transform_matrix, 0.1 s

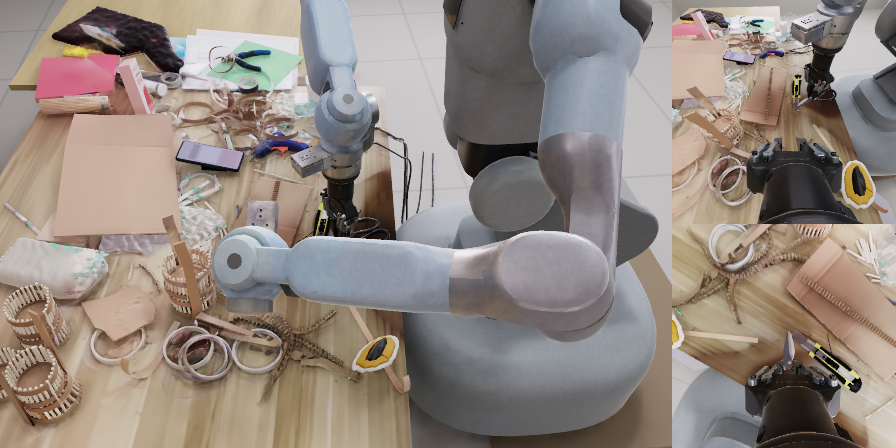R 287 13 57, 1 1 -100, 42 -91 0, 18. L 400 191 161, -10 -61 -78, -99 16 0, 27. Camera 371 918 973, -6 -72 -69, -100 9 0
right matrix: 0.910 0.415 0.008 0.287 0.415 -0.910 0.006 0.013 0.010 -0.002 -1.000 0.057; gripper: 0.018
left matrix: -0.125 -0.987 -0.096 0.400 -0.773 0.158 -0.615 0.191 0.622 -0.003 -0.783 0.161; gripper: 0.027

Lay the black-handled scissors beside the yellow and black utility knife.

right matrix: 0.966 0.259 -0.002 0.279 0.259 -0.966 0.009 -0.021 0.001 -0.009 -1.000 0.055; gripper: 0.000
left gripper: 0.028
